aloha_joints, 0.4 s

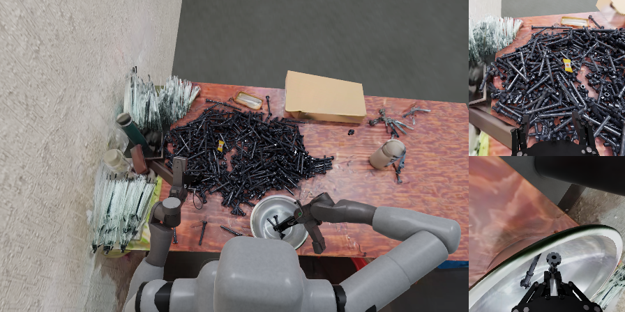R joints -79 121 44 -117 -71 -37 -1, 268 -120 50, -7 52 -85, -55 69 46, 8. L joints 6 25 6 -126 -39 59 19, 469 226 128, 80 -15 -58, -16 -99 3, 70. Camera -3 33 1217, 45 2 -89, 2 -100 -1
[0.105, 0.430, 0.106, -2.193, -0.680, 1.022, 0.334, 1.00, -1.373, 2.110, 0.768, -2.035, -1.240, -0.637, -0.024, 0.12]

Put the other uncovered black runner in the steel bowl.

[0.105, 0.430, 0.106, -2.193, -0.680, 1.022, 0.334, 1.00, -1.404, 2.140, 0.759, -2.014, -1.246, -0.602, -0.026, 0.02]
